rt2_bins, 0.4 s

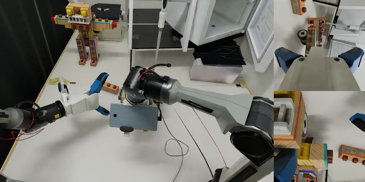R 311 -67 127, 42 -10 -90, 13 99 -4, 29. L 357 51 132, 62 -75 -21, 32 -1 95, 47. Camera -136 -16 705, 66 -5 -75, -3 -100 5

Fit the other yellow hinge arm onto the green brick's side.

0 126 121 119 126 111 133 255 150 160 137 137 124 161 170
